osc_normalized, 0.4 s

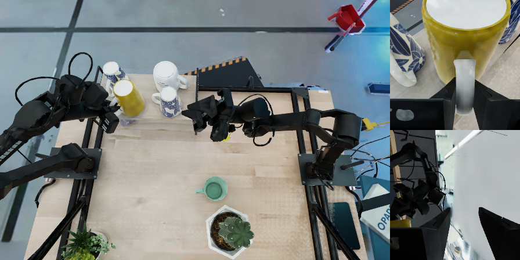R 97 35 359, -16 88 45, 3 -46 89, 35. L 171 297 224, 48 -50 -72, -73 -69 0, 13. Camera -171 5 899, 36 2 -93, 3 -100 -1

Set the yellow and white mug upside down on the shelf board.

[0.000, 0.000, 0.000, 0.000, 0.000, 0.000, 0.10, 0.000, 0.002, -0.057, 0.000, 0.000, 0.000, 1.00]
